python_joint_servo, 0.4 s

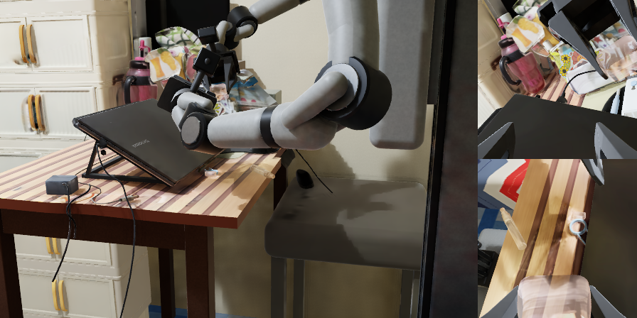R joints -45 66 -60 -97 34 -7 -71, 369 -149 160, -25 76 -60, 97 18 -18, 37. L joints 7 35 -26 -109 2 -32 -38, 401 -40 166, 26 -96 7, -85 -26 -46, 47. Camera 31 1043 307, 23 -94 -24, -97 -24 -1
right.servo_j([-0.782, 1.143, -1.045, -1.696, 0.589, -0.124, -1.241])
right.gripper.move(0.037)
left.servo_j([0.123, 0.614, -0.445, -1.899, 0.032, -0.566, -0.666])
left.gripper.move(0.047)

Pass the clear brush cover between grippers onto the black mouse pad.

right.servo_j([-0.768, 1.169, -1.045, -1.695, 0.176, -0.406, -1.145])
right.gripper.move(0.024)
left.servo_j([0.083, 0.699, -0.560, -2.137, 0.110, 0.104, -0.542])
left.gripper.move(0.048)
